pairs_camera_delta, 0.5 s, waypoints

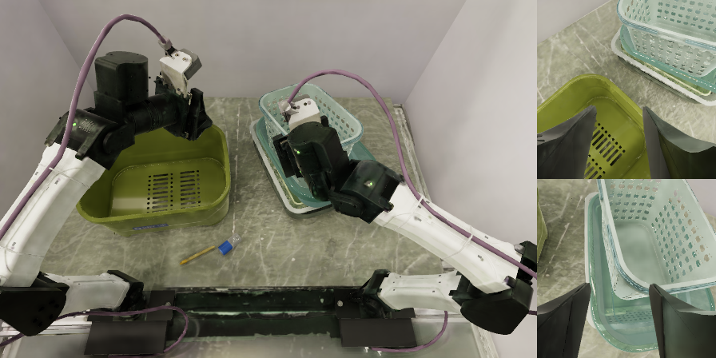R 73 -69 670, -19 -57 80, 93 -38 -5, 58. L -148 -137 652, 53 -38 76, 80 52 -29, 45. Camera 853, 4 -51 -86

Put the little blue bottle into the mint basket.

R: position x=-35 y=+42 z=+3 rotation rx=-1.8 ry=-1.0 rz=-21.0 | L: position x=+0 y=-5 z=-9 rotation rx=+0.5 ry=+0.9 rz=+1.0 grip=-1
